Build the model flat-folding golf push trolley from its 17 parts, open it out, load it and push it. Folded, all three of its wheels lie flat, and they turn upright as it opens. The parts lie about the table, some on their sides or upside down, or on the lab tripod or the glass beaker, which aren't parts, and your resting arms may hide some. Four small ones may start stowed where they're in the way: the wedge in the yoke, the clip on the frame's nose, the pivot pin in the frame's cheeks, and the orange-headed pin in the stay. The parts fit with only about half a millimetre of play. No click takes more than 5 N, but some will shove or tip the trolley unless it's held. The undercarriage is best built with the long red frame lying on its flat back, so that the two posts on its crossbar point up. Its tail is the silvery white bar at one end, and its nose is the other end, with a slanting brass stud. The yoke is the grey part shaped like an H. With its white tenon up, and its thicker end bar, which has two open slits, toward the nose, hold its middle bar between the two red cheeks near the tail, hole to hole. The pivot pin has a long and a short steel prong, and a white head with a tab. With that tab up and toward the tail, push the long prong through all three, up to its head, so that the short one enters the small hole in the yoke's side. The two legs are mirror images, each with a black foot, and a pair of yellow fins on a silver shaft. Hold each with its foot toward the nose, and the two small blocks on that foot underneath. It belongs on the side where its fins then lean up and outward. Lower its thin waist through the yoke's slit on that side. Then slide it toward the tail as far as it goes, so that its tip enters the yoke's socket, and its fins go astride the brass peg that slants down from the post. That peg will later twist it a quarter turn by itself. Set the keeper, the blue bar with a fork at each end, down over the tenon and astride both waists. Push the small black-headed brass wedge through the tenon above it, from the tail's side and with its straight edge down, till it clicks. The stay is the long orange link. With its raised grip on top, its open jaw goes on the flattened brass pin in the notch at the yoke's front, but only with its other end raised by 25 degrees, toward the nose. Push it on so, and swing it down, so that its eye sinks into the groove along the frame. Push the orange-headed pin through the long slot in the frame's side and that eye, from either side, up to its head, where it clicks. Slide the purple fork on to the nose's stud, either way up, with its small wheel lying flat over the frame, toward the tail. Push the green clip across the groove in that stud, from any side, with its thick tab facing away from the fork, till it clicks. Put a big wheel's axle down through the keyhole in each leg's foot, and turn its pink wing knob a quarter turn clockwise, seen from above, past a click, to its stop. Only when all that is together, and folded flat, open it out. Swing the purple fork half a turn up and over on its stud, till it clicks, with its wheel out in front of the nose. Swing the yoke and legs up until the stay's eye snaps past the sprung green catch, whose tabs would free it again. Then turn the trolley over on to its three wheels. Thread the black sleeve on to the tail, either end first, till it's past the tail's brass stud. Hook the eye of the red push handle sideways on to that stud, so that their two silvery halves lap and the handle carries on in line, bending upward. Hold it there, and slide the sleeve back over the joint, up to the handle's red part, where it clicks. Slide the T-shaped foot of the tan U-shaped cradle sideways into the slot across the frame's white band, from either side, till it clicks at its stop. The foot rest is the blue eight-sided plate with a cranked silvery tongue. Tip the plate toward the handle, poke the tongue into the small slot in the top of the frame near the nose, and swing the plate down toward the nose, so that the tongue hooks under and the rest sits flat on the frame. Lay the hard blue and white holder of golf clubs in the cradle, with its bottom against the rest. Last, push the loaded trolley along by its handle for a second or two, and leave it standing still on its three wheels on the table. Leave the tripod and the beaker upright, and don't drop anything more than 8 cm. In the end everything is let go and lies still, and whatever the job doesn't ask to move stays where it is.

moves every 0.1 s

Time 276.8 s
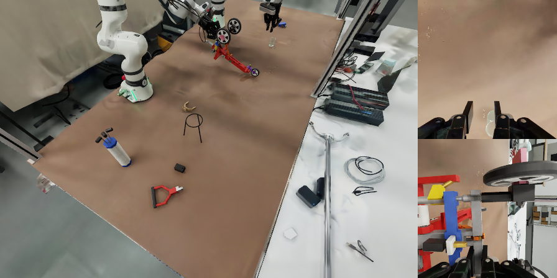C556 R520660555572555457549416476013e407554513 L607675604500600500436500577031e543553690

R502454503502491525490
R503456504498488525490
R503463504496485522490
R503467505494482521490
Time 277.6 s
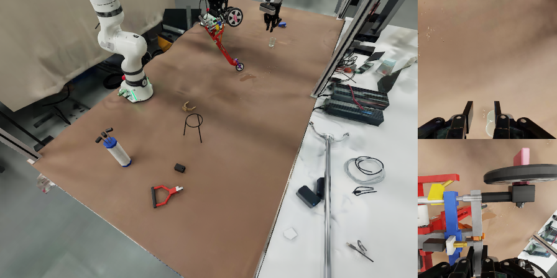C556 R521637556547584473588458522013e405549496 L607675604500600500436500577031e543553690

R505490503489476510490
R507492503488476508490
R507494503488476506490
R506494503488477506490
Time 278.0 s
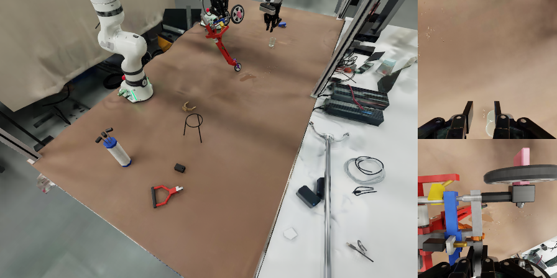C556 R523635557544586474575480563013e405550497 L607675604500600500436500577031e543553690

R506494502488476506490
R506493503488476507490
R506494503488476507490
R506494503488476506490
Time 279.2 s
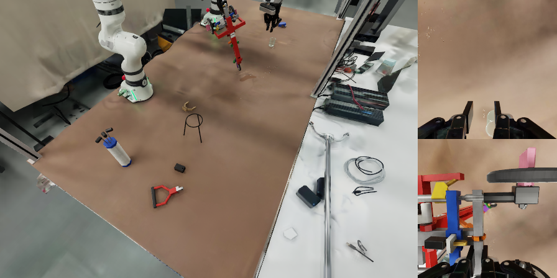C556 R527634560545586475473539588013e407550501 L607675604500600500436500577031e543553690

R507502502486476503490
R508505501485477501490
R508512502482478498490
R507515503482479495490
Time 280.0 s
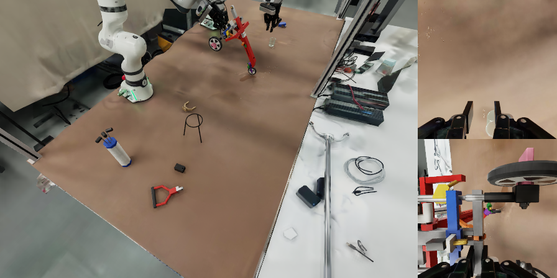C556 R530654561570561462447580530013e410555513 L607675604500600500436500577031e543553690

R506540502485496478490
R505538501488499477490
R504536502491499481490
R504535503493500485490
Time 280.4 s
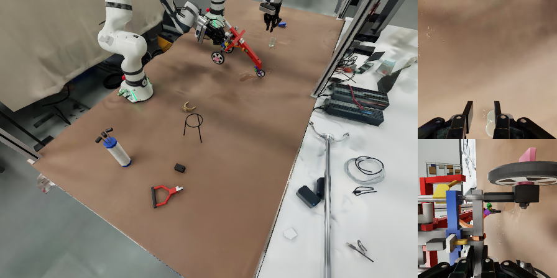C556 R530673560583533455470594515013e414565531 L607675604500600500436500577031e543553690

R504522503496499491490
R504511502498499495490
R503498501
R503495501
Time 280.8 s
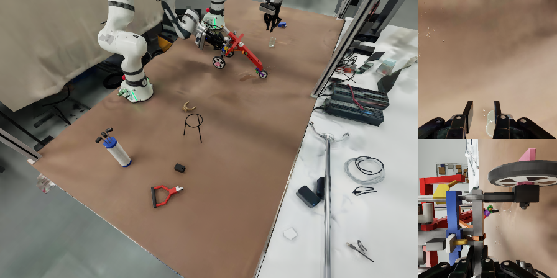C556 R531679561585528455475596513013e415571538 L607675604500600500436500577031e543553690

R502496501
R502496501
R502496501
R502496501
R502496500
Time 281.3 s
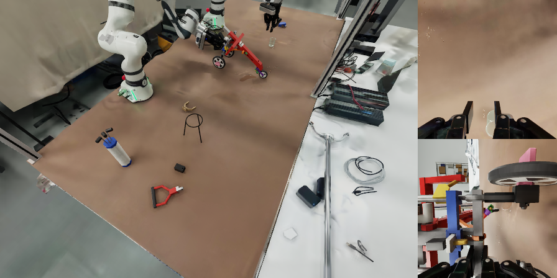C556 R531679561585527455476596513013e415571538 L607675604500600500436500577031e543553690

R501497500
R501498500
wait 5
R500502500
R500505500499501499490
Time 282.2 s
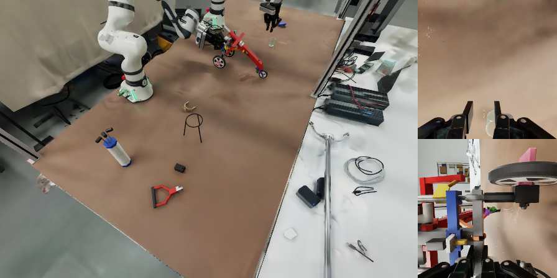C556 R531679561585527455476596512013e415571537 L607675604500600500436500577031e543553690

R499511500498501498490
R499514501498501498490
R498513502498501499490
R500509500
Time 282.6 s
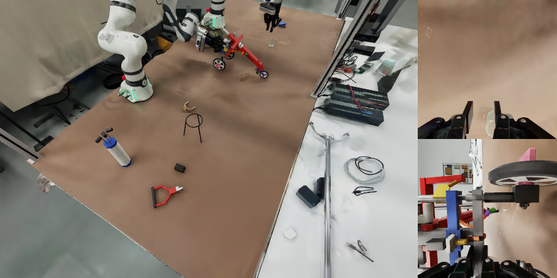C556 R531683561586523454479597510013e416575541 L607675604500600500436500577031e543553690

R500509500
R499510499
R499510499500501500490
R499509499
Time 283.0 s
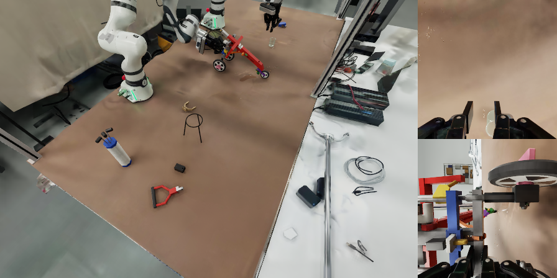C556 R531686561586522454480598509013e417578543 L607675604500600500436500577031e543553690

R499508500
R499507500
R499505499
R499504498
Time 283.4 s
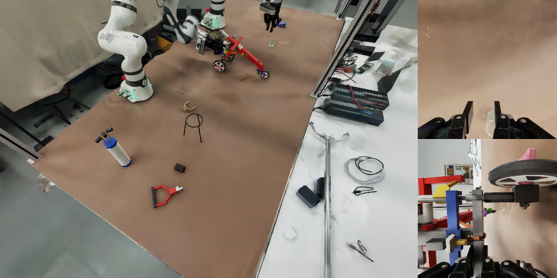C556 R531687561586521453480598509013e417579544 L607675604500600500436500577031e543553690

R499503499
R499503499
R499503499
R500503499
R499502500
R499502500
hold
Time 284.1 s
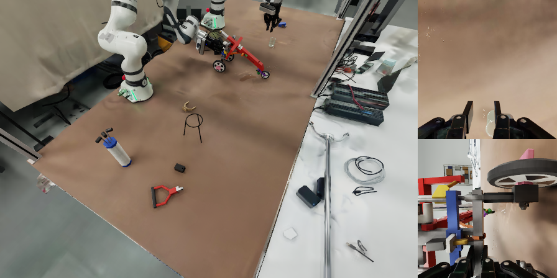C556 R531687561585522453480598509013e417579544 L607675604500600500436500577031e543553690

hold
hold
R500501500500500500514
R500501500500500500511
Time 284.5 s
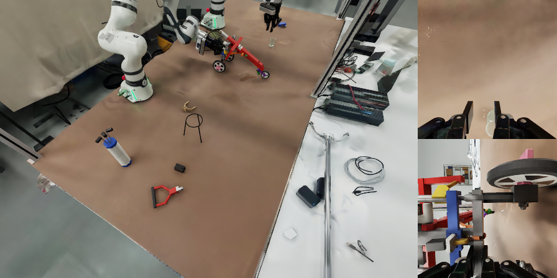C556 R531687561585522453480598509017e417579544 L607675604500600500436500577031e543553690

R500501500500500500511
hold
hold
hold
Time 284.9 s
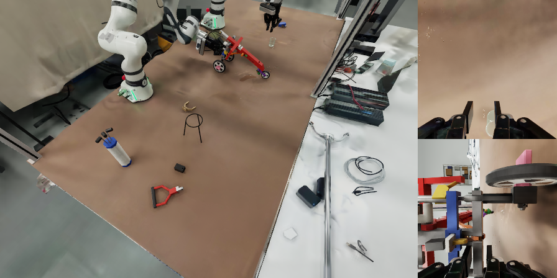C556 R531688561585522453479597509024e417579544 L607675604500600500436500577031e543553690

hold
hold
R493497504 L497499498499494501507
R485495508 L495499497498488502507
R467490518 L488496492496476505506
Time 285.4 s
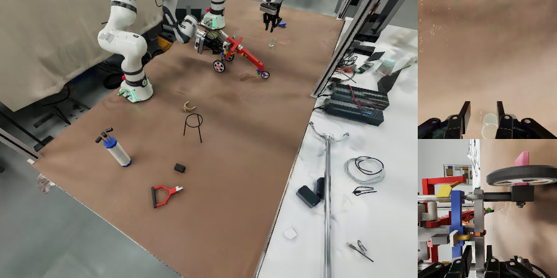C556 R527686564586522453480598509024e416577543 L605674603498600498425499566038e543553690

R454487524501501501500 L483494489496466508500
R461478530514507503500 L480492488497463510500
R477469532527513504500 L480493489498462510500
R501458529534516506500 L481492488499461511500
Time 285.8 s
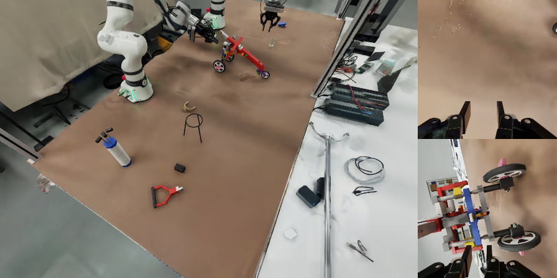C556 R514673577579537451481590538024e410569537 L598672598487599490402488515038e542553690

R509458525536517506500 L480492488500461512500
R518456516536518504500 L480492488501462513500
R523453510536519503500 L481492488502462514500
R530458492532519501500 L480492488503462515500
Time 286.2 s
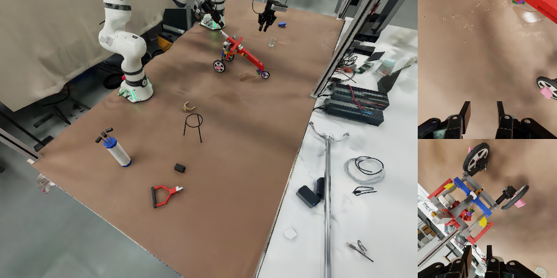C556 R523652582563565458497556583024e413561524 L590669592476595481415470457038e540552690

R535465481528520500500 L480492488504463516500
R538478468523520499500 L480492488506464517500
R539484464519518499500 L480492488506464517500
R536491456515517498500 L481492487507464518500
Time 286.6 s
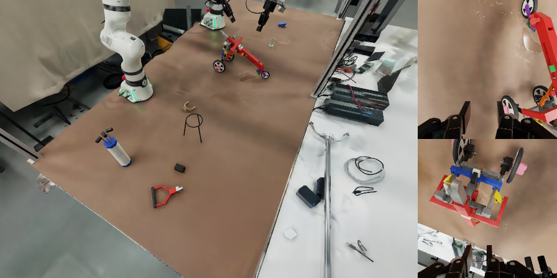C556 R537642569554576463522530593024e416558516 L583667587466590474454460421038e540552690

R533495454513517498500 L480493487508465519500
R530500451511517498500 L481493488510466520500
R529502450510517498500 L481492487510467521500
R526504448509516498500 L481492486511468521500
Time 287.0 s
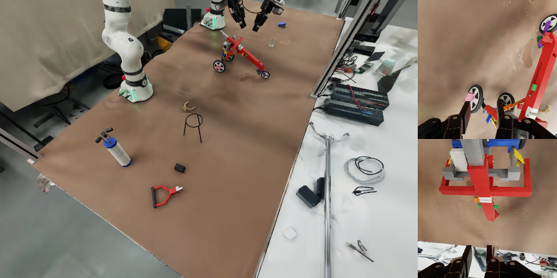C556 R552640544546580462550512586024e420557510 L574663581455582465521471406038e539552689

R525506447508515499500 L481493486512468522500
R521508446507515498500 L481493487513469523500
R520509445506516498500 L481494487514470524500
R515510445506515498500 L482494487515471524500
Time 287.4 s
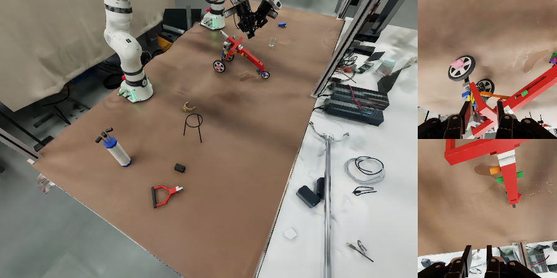C556 R560643519538583460570503572024e425558506 L566661576446573458567507426038e540553688

R514511444506515498500 L481494486515472524500
R511511443506515498500 L482495486515474524500
R509513443505515498500 L482497488516476524500
R506514443505515498500 L485503488509487514500
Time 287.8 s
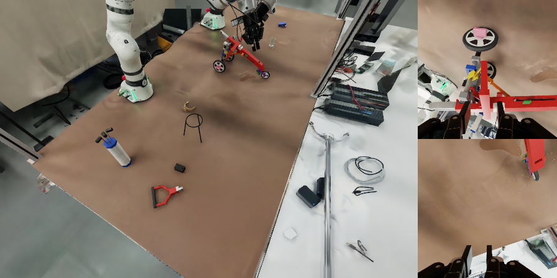C556 R563647493530585458585496553024e429559502 L558660571439564453579545459038e541554686

R504514443505515498500 L487508489501497503500
R500515443505515498500 L493506492
R498514443504515498500 L498502497
R495516443504515498500 L501498501
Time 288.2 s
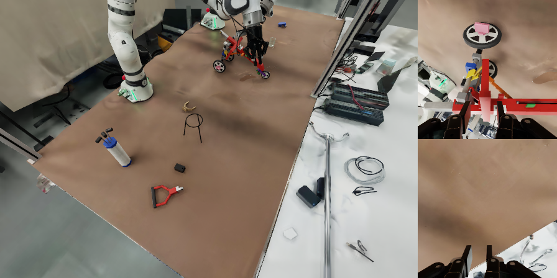C556 R562653467522587456595492531024e433561497 L556662568439563452579546461038e541555685

R494516443504515498500 L500499501
R491516443504515498500
R489516444504515498500
R485517445504516498500
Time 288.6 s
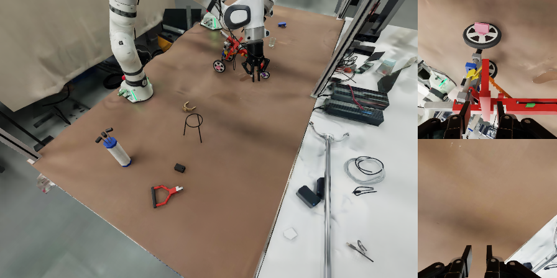C556 R558658445514589457599489510024e436562492 L556662568439563452579546460038e541555685

R484517445503516497500
R481517446503516497500
R479517448503516497500
R476517448504516498500
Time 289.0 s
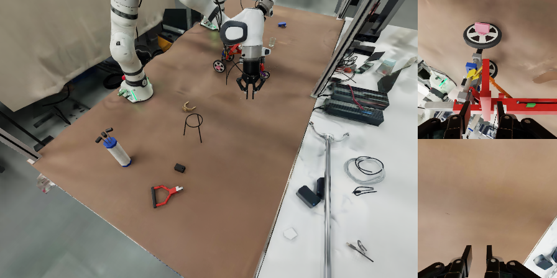C556 R547665418505591459597486481024e438564485 L556662568439563452579546460038e541554685

R474517449504517497500
R471518450504517497500
R470517451503517497500
R467518454503519497500
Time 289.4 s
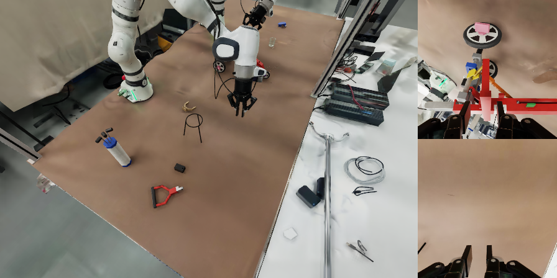C556 R533672397497593464588485454024e440565478 L556662568439563452579546460038e541554685

R466517455503519497500
R463517457504520496500
R461516457504521495500
R458517460504521495500
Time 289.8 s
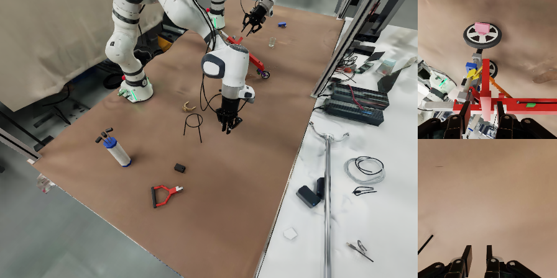C556 R515679378491595471568485428024e440567471 L556662568439563452579546460038e541554685

R457517462504522495500
R455516465505524494500
R453515466505526494500
R450515470505528494500
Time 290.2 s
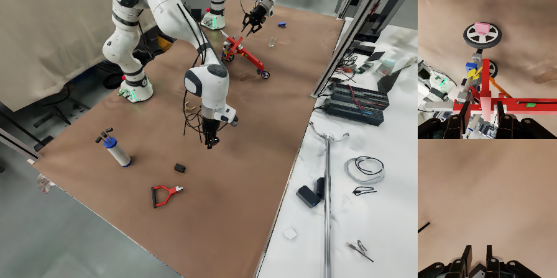C556 R497684365490598481540486409024e438568463 L556662568439563452579546460038e541554685

R449515473505530493500
R447513476506532492500
R446512477506534491500
R449513481506535491500
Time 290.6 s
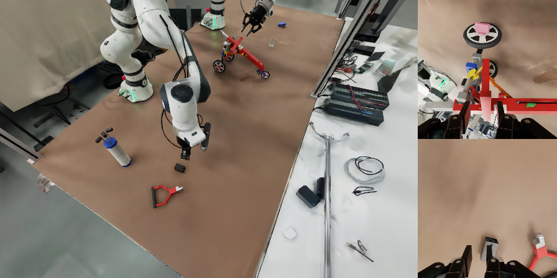C556 R471690353496600495483495402024e434568455 L556662568439563452579546460038e541554685

R451517485506534492500
R474520492503518496500
R495522496500504499500
R509514501
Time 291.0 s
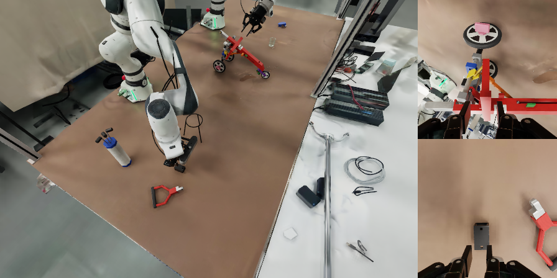C556 R462698351501600500462500408024e432570450 L556662568439563452579546460038e541554685

R501506498
R497497496
R499499499
hold
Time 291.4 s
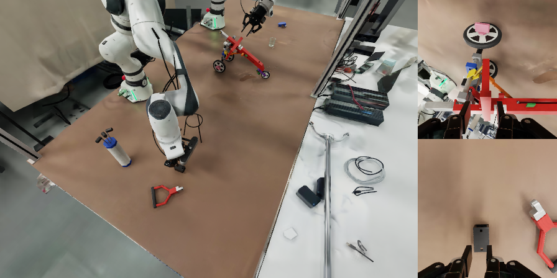C556 R462698351501600500461500408024e433570450 L556662568439563452579546460038e541554685

R499502499
R499501498
hold
hold
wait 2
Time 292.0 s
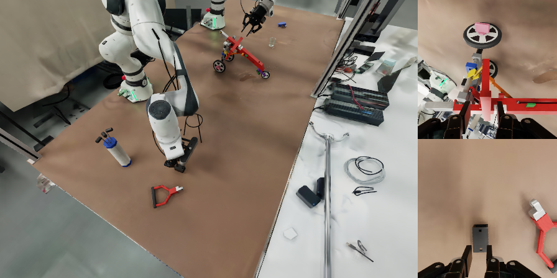C556 R462698351501600499461500408024e433570449 L556662568439563452579546460038e541554685

R501505500500500500527 L499503498
R501510500500500500527 L497505497
R501519500500500500524 L494509494
R501521500500500500514 L494511492
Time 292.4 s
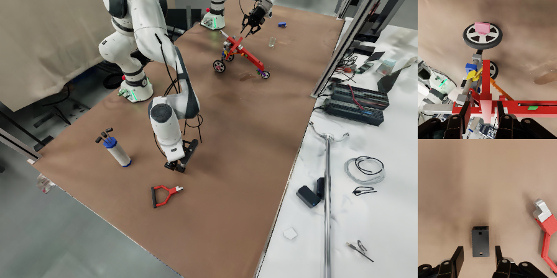C556 R462703351500600499461500408049e435573448 L554664567439563452579546460038e542555684

R501519499501500500505 L494510492
R502513499 L496507494
R502506499 L498504496
R501505500 L499503497
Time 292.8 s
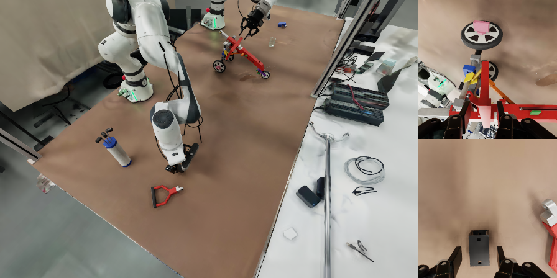C556 R462709351500600500461500408051e436576446 L552666566439563452579546460038e542556682

R501506500 L499503497
R501509500 L499503496
R501508499 L498504496
R502507499 L499503496
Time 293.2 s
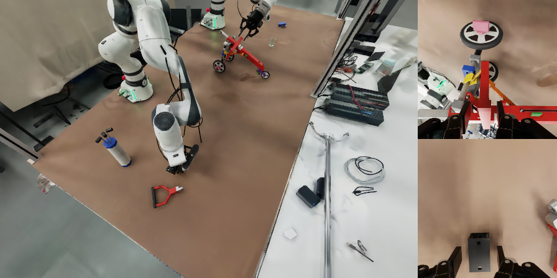C556 R462712351500600500461500408051e437577445 L551667565439563452579546460038e543556682

R501504499 L499502497
R501504499 L500502498
R501503500 L499503497
R501502500 L499503498
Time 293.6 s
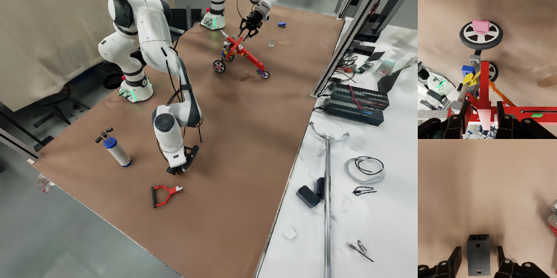C556 R462713351500600500461500408051e437578444 L551668565439563452579546460038e543556682

L500502498
hold
hold
hold
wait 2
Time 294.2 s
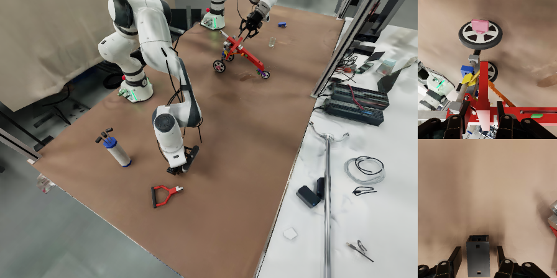C556 R462713351500600500461500408051e437578444 L551668564439563452579546460038e543557681

hold
hold
R500500500500500500460 L500500500500501500462
R500500500500500500460 L500500500500501500462
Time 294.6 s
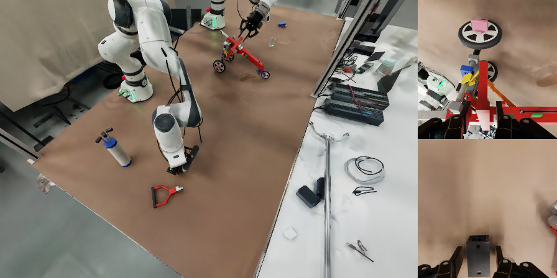C556 R462713351500600500461500408043e437578444 L551668564439563452579546460031e543557681

R500500500500500500460 L500500500500501500464
R500500500500500500462 L500499501500500500474
R500500500500500500471 L500500500500500500481
R500501500500500501471 L500500500500500500481
